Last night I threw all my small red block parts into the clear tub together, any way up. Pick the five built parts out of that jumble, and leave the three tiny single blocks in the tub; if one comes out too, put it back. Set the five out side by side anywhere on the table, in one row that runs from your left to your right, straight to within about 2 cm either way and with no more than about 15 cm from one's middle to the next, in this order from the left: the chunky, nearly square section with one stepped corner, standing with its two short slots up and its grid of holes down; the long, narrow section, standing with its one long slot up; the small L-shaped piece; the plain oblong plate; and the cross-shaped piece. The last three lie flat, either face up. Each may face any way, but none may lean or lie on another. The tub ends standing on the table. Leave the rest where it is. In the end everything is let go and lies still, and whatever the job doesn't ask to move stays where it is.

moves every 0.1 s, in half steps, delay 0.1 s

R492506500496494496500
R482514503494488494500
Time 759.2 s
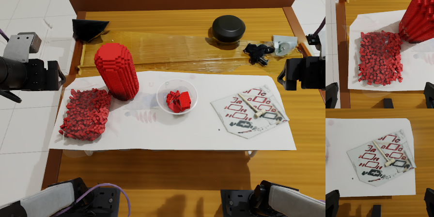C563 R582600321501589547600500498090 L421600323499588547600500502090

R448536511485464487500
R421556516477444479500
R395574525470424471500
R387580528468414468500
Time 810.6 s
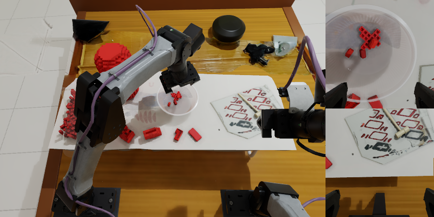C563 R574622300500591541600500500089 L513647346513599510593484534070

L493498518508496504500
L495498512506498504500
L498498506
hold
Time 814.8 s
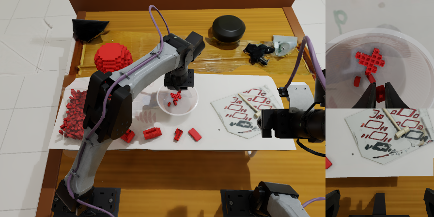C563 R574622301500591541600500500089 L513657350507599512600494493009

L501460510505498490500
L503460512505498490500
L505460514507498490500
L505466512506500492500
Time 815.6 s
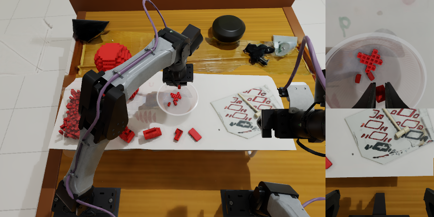C563 R574622301500591541600500500089 L512651352511598515599490494009

L500508498
L500508498
L500508498
L500506498
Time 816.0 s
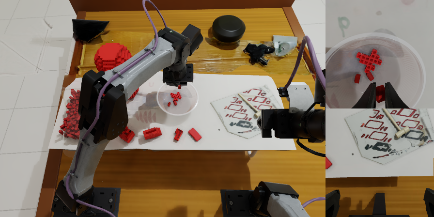C563 R574622301500591541600500500089 L513651352511598514599490494009

L500504498
L500504500
L500504500
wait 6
L497508486490490501500
L497514474482480501500
L501530448466456500500
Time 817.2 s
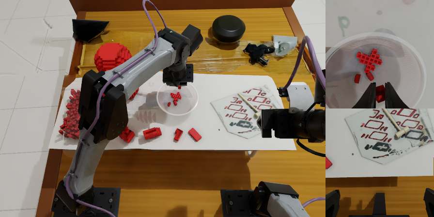C563 R574622301500591541600500500089 L512651351511599513599490497009

L506546428452434503500
L510580419446424505500
L514604415446422509500
L512604427456436510500
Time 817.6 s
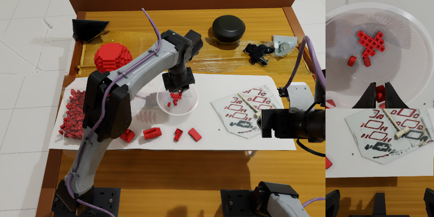C563 R574622301500591541600500500089 L513658343509600497595492530009

L509596441464450510500
L508570466478470505500
L505550482488482503500
L503532488492492502500
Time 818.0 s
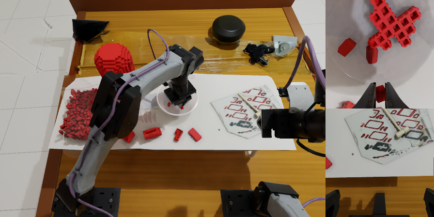C563 R574622301500591541600500500089 L514668338508599487588499547009

L501524488494494502500
L499522486492496504500
L497522484492498504500
L497522484492498504500
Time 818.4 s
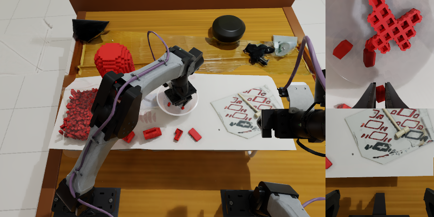C563 R574622301500591541600500500089 L514669338509599488587498549009

L497522484492500504500
L497520484492500504500
L497516486492500504500
L497508490
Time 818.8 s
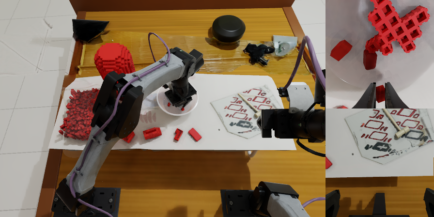C563 R574622301500591541600500500089 L515671337508599486587500549009

L496502494
L498496498
L500494500
L500494502
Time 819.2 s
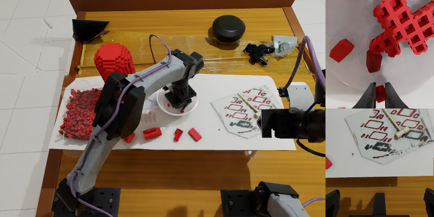C563 R574622301500591541600500500089 L514672336506598484587502549009

L500494502
L502494504
L502494504
L502494504
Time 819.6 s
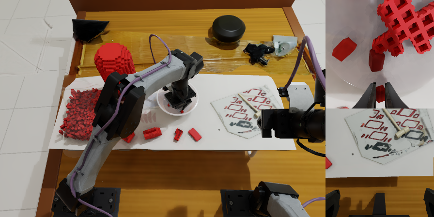C563 R574622301500591541600500500089 L514672336506598484587503549009

L502496504
L502496504
L502498504
hold
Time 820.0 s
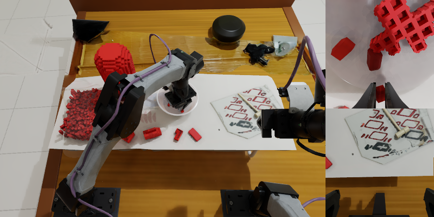C563 R574622301500591541600500500089 L514672336507599484587502549009

hold
hold
L500500500502500500514
L500500500502500500511
L500500500502500500507
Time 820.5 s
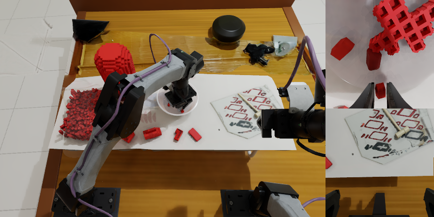C563 R574622301500591541600500500089 L514672336507599484587502549016

hold
hold
hold
L498486500
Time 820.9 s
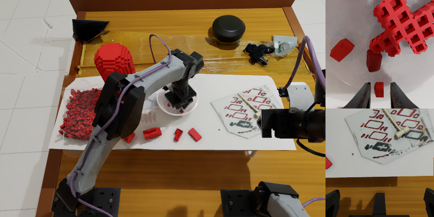C563 R574622301500591541600500500089 L514672336506599484587502549020

L498474502502502500500
L497434516510514495500
L498394532520526493500
L497362558540546490500
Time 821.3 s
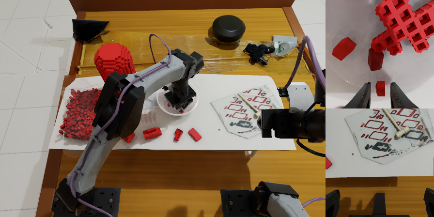C563 R574622301500591541600500500089 L514669337507599485589501546020

L492346577556562489500
L484374569554564495540
L479408563550558499540
L481450549534542504538
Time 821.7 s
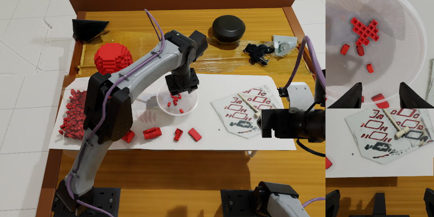C563 R574622301500591541600500500089 L515649344512599506597487518059

L480476535522530505518
L483488527514518505509
L487488521512510503500
L489486521510506501500
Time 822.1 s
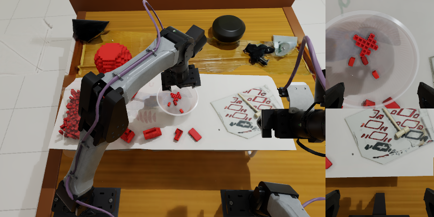C563 R574622301500591541600500500089 L514649346511599510599488507076

L491484518510502499500
L493482518508502500500
L491482518508502498500
L493482516508500498500
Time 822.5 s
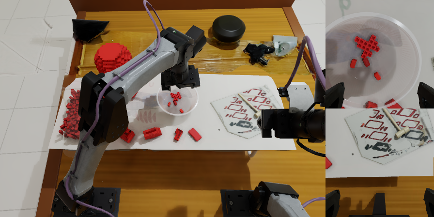C563 R574622301500591541600500500089 L513649347510599511599489505076

L497482512508500498500
L500488506
hold
L502506496
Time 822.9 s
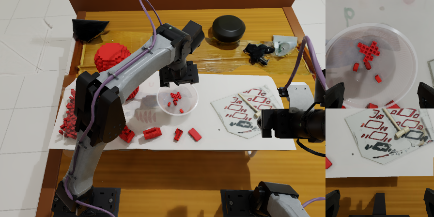C563 R574622301500591541600500500089 L512646349512598515599488505076

L502508496
L502508496
L500506498
L500506498
L500506498
L500506498
L500504500
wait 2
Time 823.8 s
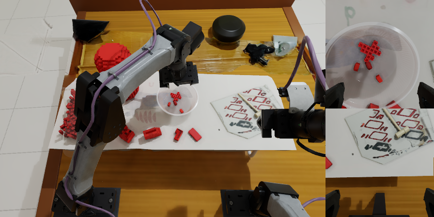C563 R574622301500591541600500500089 L512646349511598514599488505076

hold
L496520500496488506494
L490538501495476512494
L486584509493458520488
L483628513491444526488
L489636513493454522491
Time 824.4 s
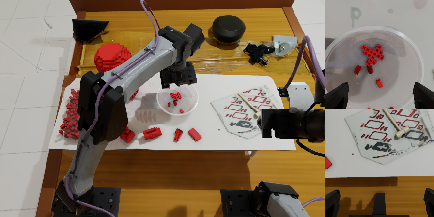C563 R574622301500591541600500500089 L511651350505599514598493516064

L495622512497466514500
L501578512502480506500
L503556510504488502500
L500544506502494502500
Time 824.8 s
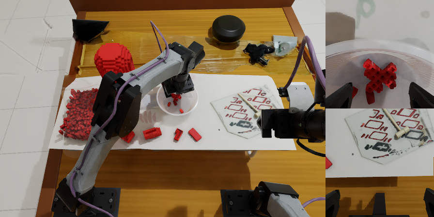C563 R574622301500591541600500500089 L510668352497599513595499532059

L496542498
L494536496496498506500
L494532494496498506500
L494526494496498506494
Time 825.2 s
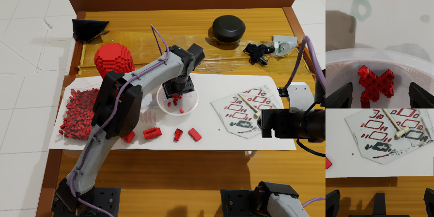C563 R574622301500591541600500500089 L510670353497599513595499532059

L494522496496498504494
L496522494496498504488
L496522494496498504488
L496520496498498504488
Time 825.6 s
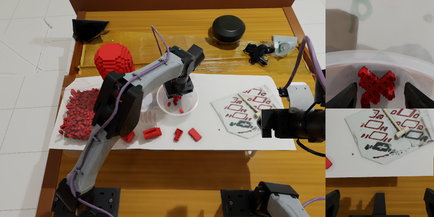C563 R574622301500591541600500500089 L510671353496599513595500532043

L496514496498498504488
L500514496498498502488
L500514496498500502488
L494518494496500502488
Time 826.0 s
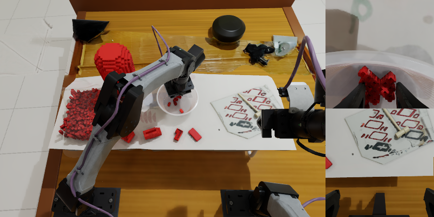C563 R574622301500591541600500500089 L510671353496599514594499533030

L492518494494500504488
L492518492494500504488
L489516491494500504489
L493516490494500502491
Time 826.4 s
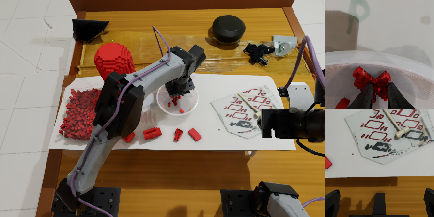C563 R574622300500591541600500500089 L511671353495599514594500533010

L493516490494500502494
L495516490494500502495
L495516490494500502500
L495516490
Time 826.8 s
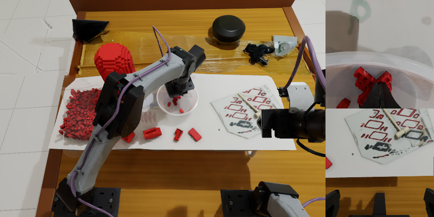C563 R574622300500591541600500500089 L511671353495599514594500533000

L493516490
L494516492
L493508490494500502504
L493500488494500502500
L499470490494500496500
L502440494495500490500
L506404494499502478500
L512370499504504466500
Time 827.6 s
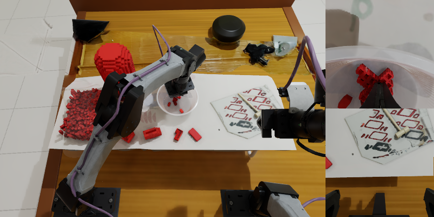C563 R574622300500591541600500500089 L511670352496599511594500533000

L506370502506502466500
L502376502509502472500
L502408500509504480500
L504440496505504486500
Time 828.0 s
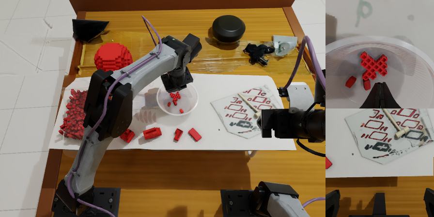C563 R574622300500591541600500500089 L510660352506599512594490534000

L504454498505504490500
L508448504507504490500
L508446506507504488500
L508446506507504488500
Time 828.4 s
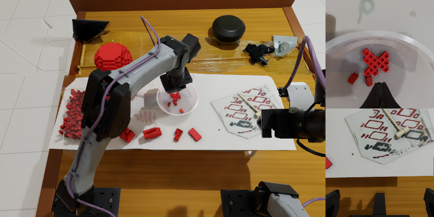C563 R574622300500591541600500500089 L510660351506599511594490534000

L506448508509504489500
L504454508508502492500
L502474506506500496500
L500496502
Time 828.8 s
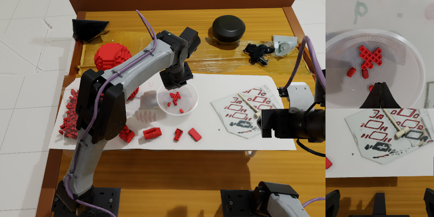C563 R574622300500591541600500500089 L511652352511598515594484532000

L500506502
L498508500
L498508500
L500506500
L500508500
L498506500
L500506500
L500506500
L498506500
L500506500
L498506500
L498506500
L500506500
L500506500
L498506500
L492510494496500508540
L485516487493498514540
L485516483491496524540
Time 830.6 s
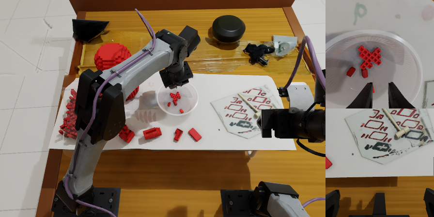C563 R574622300500591541600500500089 L510653352510599514594486532039

L487510481492494530520
L493500488497494526511
L501498486499498522500
L501522490501498514500
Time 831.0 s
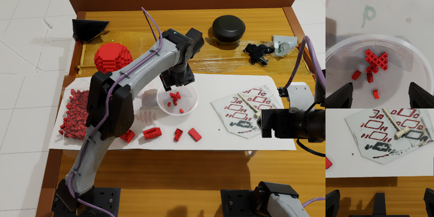C563 R574622300500591541600500500089 L510655352500599513594495535058

L502546502502500508500
L496572504
L496584508
L499576512502500502500
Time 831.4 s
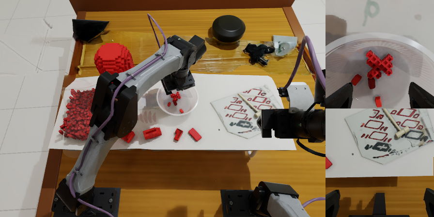C563 R574622300500591541600500500089 L509664351496599511594500535058

L503564514
L503542512
L498530506502500500500
L498516506
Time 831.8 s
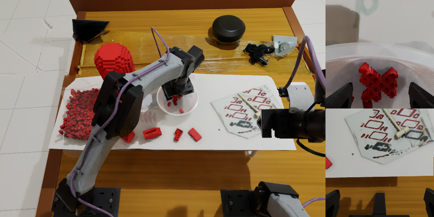C563 R574622300500591541600500500089 L510672352496599512594500535058

L498508504
L496506502
L494506500
L494506498
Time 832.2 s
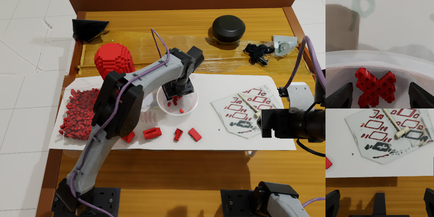C563 R574622300500591541600500500089 L510672352497599513594499535058

L494506498
L494506498
L496506498
L496504498
L496502498
L496502498
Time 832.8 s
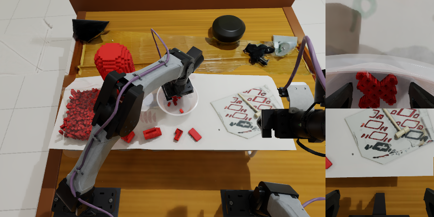C563 R574622300500591541600500500089 L510673353496599513594499535058

L498502498
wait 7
L498504494
L497508490
L498508492
L498508492
L498508492498500502494
L498508492498500502494
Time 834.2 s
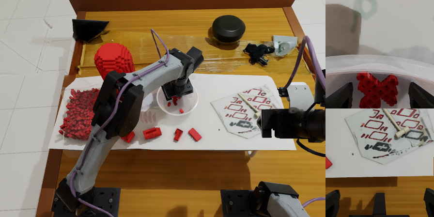C563 R574622300500591541600500500089 L509673352496599513594499535057

L500508492498500500488
L500508492498500500488
L502508492498500500488
L502508492498500500488
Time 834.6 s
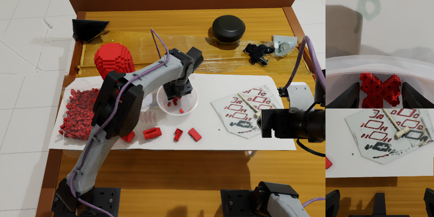C563 R574622300500591541600500500089 L509673352495599513594500535040

L502508492498500500488
L502508492498500498488
L502508492498500498494
L504508492498500498494
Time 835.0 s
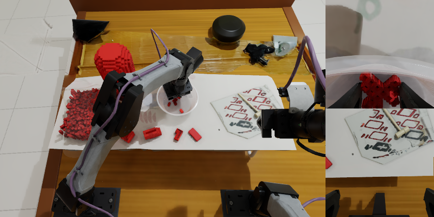C563 R574622300500591541600500500089 L509673352495599514594500535038

L502500492496500500494
L501492490496500500504
L506462492498500494500
L510432495497502490500
L514394499501502478500
L520358507506504464500
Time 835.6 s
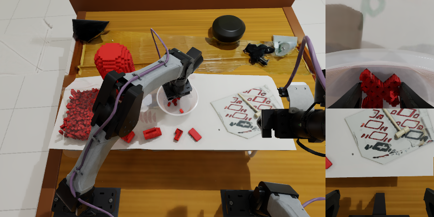C563 R574622300500591541600500500089 L508672351494599511594501535038

L518364509510502463500
L515376509510502467500
L514414503507502478500
L514448497503502486500
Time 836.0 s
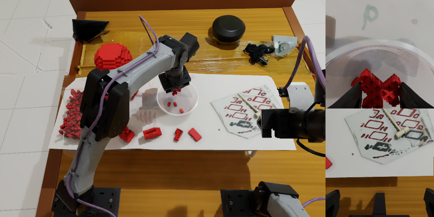C563 R574622300500591541600500500089 L508659353505599513593490535038

L514460497503502488500
L514460499505502488500
L514460501505502488500
L516456503507502488500
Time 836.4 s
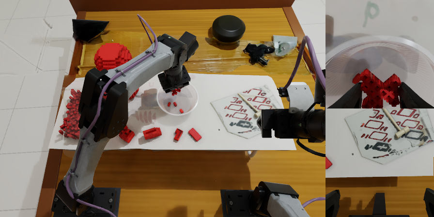C563 R574622300500591541600500500089 L508659352506599511593491535038

L516454507507502488500
L512458507507502490500
L510474507506500494500
L506488508
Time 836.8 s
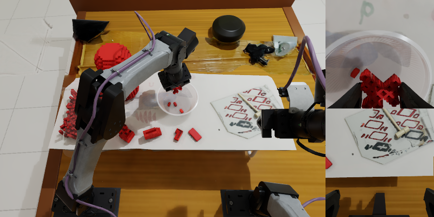C563 R574622300500591541600500500089 L509653351511599513593486534038

L504498506
L502502502
L500506500
L500506500
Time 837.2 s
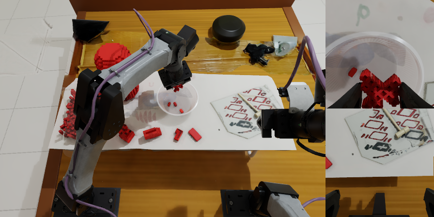C563 R574622300500591541600500500089 L510652352511598514593484534038

L500506500
L500506500
L500508500
L498510498
L498510498
L498510498
L498510498
L498510498
L498510498
L498510498
L496508498
L505508490500508504500
L513506479500516504500
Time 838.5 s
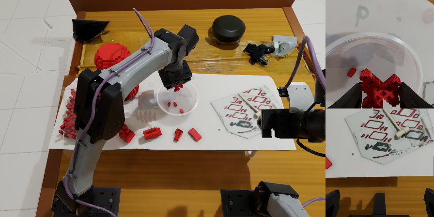C563 R574622300500591541600500500089 L510652352512598515593484534038

L541504444503540510500
L569502410503562514500
L600498377505584516500
L609492364507594516500
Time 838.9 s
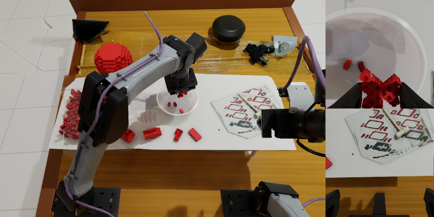C563 R574622300500591541600500500089 L520654341510599512599489511038

L601492363507596516500
L593494371507594518500
L585500393509584514500
L582508414511574509500
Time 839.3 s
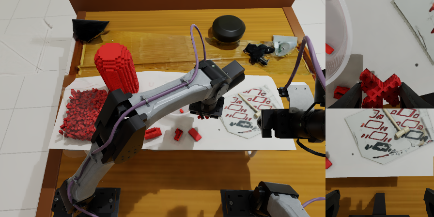C563 R574622300500591541600500500089 L538654318509599510593495464038

L557536439508556508500
L542558460508540504500
L523570485506524502500
L512576499506514500500
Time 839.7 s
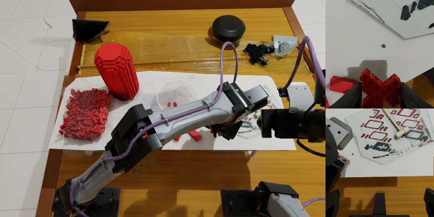C563 R574622300500591541600500500089 L546662308508599510582499442038

L508566506504508500500
L506554508504506498500
L508534508504504496500
L504522506
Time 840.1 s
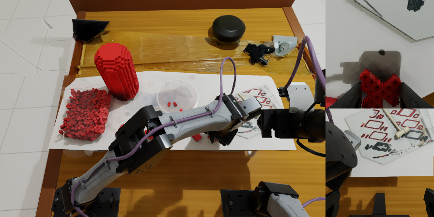C563 R574622300500591541600500500089 L545672308506599510581501441038

L504510504
L504504504
hold
hold
